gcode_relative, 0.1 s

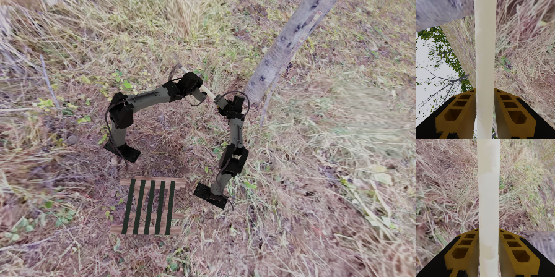R 526 -104 233, 50 55 -67, 86 -24 44, 21. L 536 72 313, 84 -13 -52, -45 35 -82, 23. Camera -3 -129 1100, 31 0 -95, 44 -89 14

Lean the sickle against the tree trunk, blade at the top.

T1 G91 G1 X0.0 Y0.0 Z0.0 A0.0 B0.0 C0.0 S0.0
T2 G91 G1 X0.0 Y0.0 Z0.0 A0.0 B0.0 C0.0 S0.0
